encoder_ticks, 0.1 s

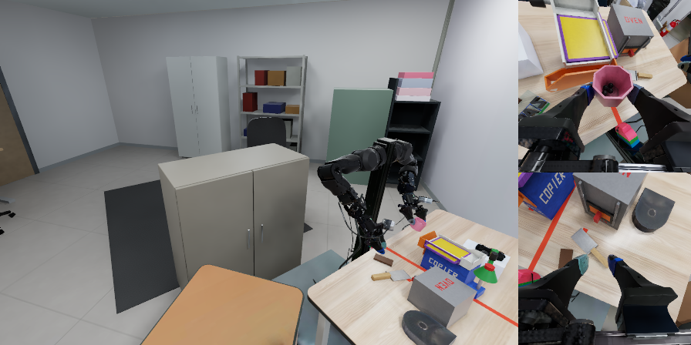R joints 22 90 -84 118 69 -17 6, 205 -221 150, 60 25 -76, 38 -92 0, 30. L joints 4 -56 56 125 -53 30 6, 209 50 172, 66 -50 -56, -41 -87 28, 50. Camera 590 -1112 843, -76 52 -39, 56 83 0
2297,3077,1091,3390,2829,1858,2120,30,2094,1414,2685,3475,1449,2386,2116,50

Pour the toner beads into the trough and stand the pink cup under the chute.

2297,3077,1091,3390,2829,1858,2120,30,2000,1456,2625,3542,1360,2473,2260,43
